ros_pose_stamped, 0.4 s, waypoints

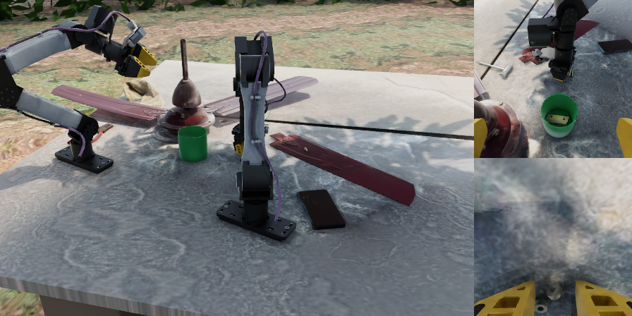R 287 -120 15, 0 0 -100, 11 -99 0, 25. L 171 154 289, 45 -79 -42, -87 -49 1, 93. Camera -837 -781 711, 74 47 -48, 53 -85 -1
right_pose: {position: {x: 0.2869, y: -0.1204, z: 0.0146}, orientation: {x: -0.999, y: -0.053, z: 0.000, w: 0.001}}
right_gripper: {position: 0.0250}
left_pose: {position: {x: 0.1715, y: 0.1540, z: 0.2890}, orientation: {x: 0.727, y: -0.423, z: 0.466, w: 0.275}}
left_gripper: {position: 0.0926}

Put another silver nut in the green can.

right_pose: {position: {x: 0.2855, y: -0.1213, z: 0.0131}, orientation: {x: -0.999, y: -0.053, z: 0.002, w: 0.000}}
right_gripper: {position: 0.0251}
left_pose: {position: {x: 0.1715, y: 0.1540, z: 0.2889}, orientation: {x: 0.727, y: -0.423, z: 0.465, w: 0.275}}
left_gripper: {position: 0.0930}
